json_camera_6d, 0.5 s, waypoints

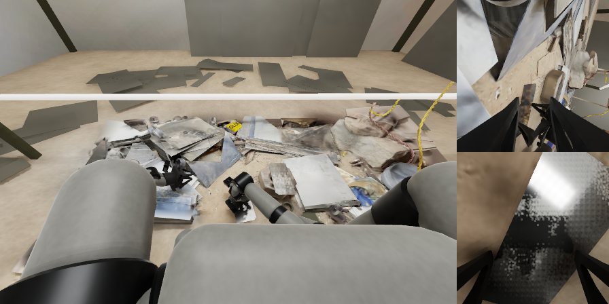R 57 251 760, -1 58 81, 78 -50 37, 90. L -180 116 739, 70 -1 71, 40 -82 -41, 35. Base. Camera 738, 0 -69 -72
{"right": {"position": [0.057, 0.251, 0.760], "rotation": [-0.627, -0.637, 0.448, 0.779, -0.503, 0.375], "gripper": 0.090}, "left": {"position": [-0.180, 0.116, 0.739], "rotation": [-0.584, -0.575, 0.573, 0.404, -0.818, -0.409], "gripper": 0.035}, "base": [0.000, 0.000, 0.000]}

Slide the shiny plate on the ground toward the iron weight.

{"right": {"position": [0.071, 0.247, 0.764], "rotation": [-0.592, -0.653, 0.473, 0.806, -0.473, 0.357], "gripper": 0.089}, "left": {"position": [-0.180, 0.116, 0.739], "rotation": [-0.584, -0.575, 0.573, 0.403, -0.818, -0.410], "gripper": 0.035}, "base": [0.000, 0.000, 0.000]}
